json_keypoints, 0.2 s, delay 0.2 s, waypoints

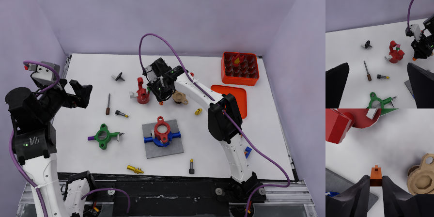R 411 21 95, 34 32 -88, 70 -71 1, 17. L 260 286 401, 95 -29 -12, -28 -96 8, 87. Camera -166 15 965, 51 0 -86, 0 -100 0
{"right": {"points": [369.8, -17.4, 201.3, 397.9, 33.9, 95.0, 423.6, 7.7, 95.5]}, "left": {"points": [145.8, 321.6, 415.5, 244.3, 235.2, 404.9, 274.8, 337.6, 396.2]}}

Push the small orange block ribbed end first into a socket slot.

{"right": {"points": [354.7, 0.5, 196.3, 403.0, 33.2, 91.0, 411.7, 15.2, 91.2]}, "left": {"points": [145.5, 320.8, 415.6, 244.7, 235.2, 404.8, 274.4, 337.8, 396.3]}}
